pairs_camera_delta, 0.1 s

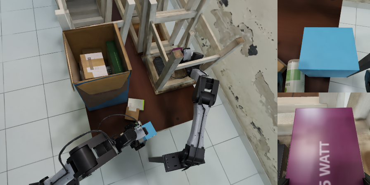R 294 -241 1189, -27 -52 81, 96 -19 20, 64. L 9 235 961, 59 -10 80, 51 82 -27, 98. Camera 1082, 11 -37 -92

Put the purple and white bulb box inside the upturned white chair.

R: position x=-15 y=+15 z=+28 rotation rx=-1.7 ry=-0.4 rz=-1.0 grip=-5 | L: position x=+14 y=-1 z=+5 rotation rx=+0.9 ry=+2.4 rz=+0.7 grip=+1
